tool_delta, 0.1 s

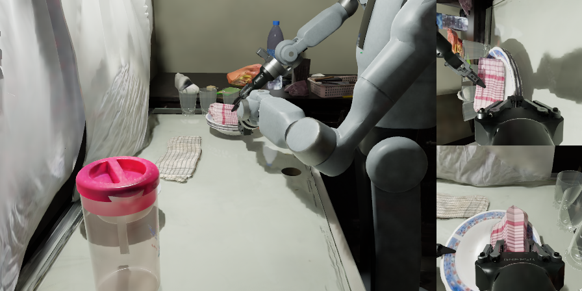R 54 479 1555, -71 70 -12, -9 7 99, 41. L 74 508 1413, -15 50 85, 9 87 -49, 3. Camera 553, 0 38 93, 100 0 0

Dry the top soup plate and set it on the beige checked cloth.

R500500500500500500459 L500500500500500500497
